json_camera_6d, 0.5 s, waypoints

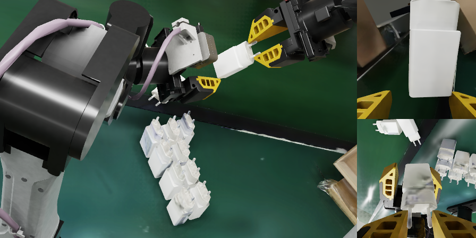R 122 -108 693, -73 30 62, 28 95 -13, 21. L 51 -89 760, 88 -7 47, 19 95 -23, 53. Camera 704, 27 -55 -79
{"right": {"position": [0.122, -0.108, 0.693], "rotation": [0.628, -0.082, 0.774, 0.281, 0.951, -0.127], "gripper": 0.021}, "left": {"position": [0.051, -0.089, 0.760], "rotation": [0.429, -0.292, -0.855, 0.194, 0.954, -0.228], "gripper": 0.053}}

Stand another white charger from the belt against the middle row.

{"right": {"position": [0.138, -0.056, 0.686], "rotation": [0.723, -0.061, 0.688, 0.324, 0.910, -0.259], "gripper": 0.000}, "left": {"position": [0.045, -0.093, 0.769], "rotation": [0.470, -0.417, -0.778, 0.272, 0.907, -0.321], "gripper": 0.053}}
